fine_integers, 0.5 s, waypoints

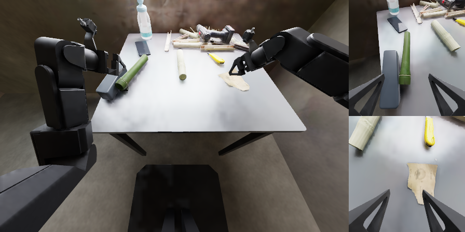R 630 -258 95, 44 21 -87, 44 -90 0, 70. L 603 272 138, 72 -19 -67, -25 -97 0, 99. Base. Camera 218 24 396, 50 0 -86, 0 -100 0
63033,-25783,9528,-28608,-6632,-7453,6977,60272,27204,13796,27579,-3515,12250,9916,0,0,0

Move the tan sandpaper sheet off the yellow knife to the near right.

done
